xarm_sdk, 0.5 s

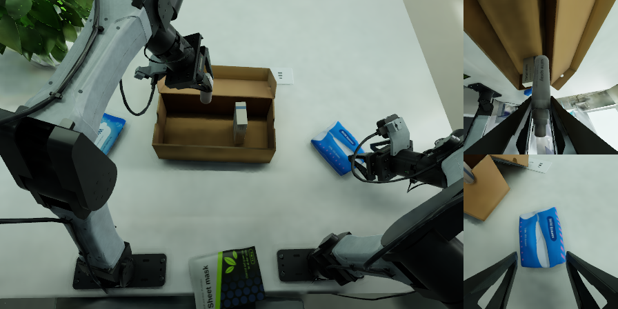R 250 -353 83, 55 37 -75, 45 -88 -11, 74. L 366 31 206, 5 -49 -87, 98 -13 13, 27. Camera -1 14 699, 38 -6 -92, -3 -100 5
right.set_servo_cartesian([250.1, -352.8, 82.9, -171.8, -40.9, 21.8])
right.set_gripper_position(636)
left.set_servo_cartesian([366.4, 30.9, 205.9, 171.7, 28.3, 78.8])
left.set_gripper_position(233)

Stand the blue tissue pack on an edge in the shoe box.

right.set_servo_cartesian([249.0, -351.3, 76.6, -178.4, -45.6, 32.7])
right.set_gripper_position(647)
left.set_servo_cartesian([350.2, 16.7, 190.4, 181.3, 31.9, 89.3])
left.set_gripper_position(183)
